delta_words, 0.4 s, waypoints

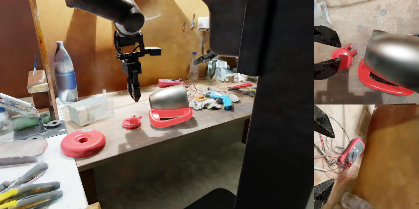R 238 242 1271, -62 59 52, 65 2 76, 95. L -97 300 821, 4 99 10, 44 7 -89, 28. Camera 410, 0 37 93, 100 0 0

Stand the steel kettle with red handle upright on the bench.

L right 54 down 10 near 69 tipaway 15 cw 11 tipright 18 open 1
